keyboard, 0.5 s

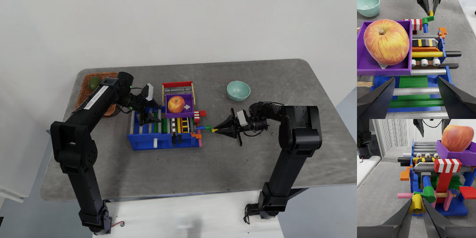R 153 747 456, -96 27 -5, -6 0 100, 14. L -92 689 498, 74 68 3, 4 0 -100, 61. Camera 865, -1 82 57, 100 1 0

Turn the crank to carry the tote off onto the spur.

R> a1 r7 w8 x14 L> x1
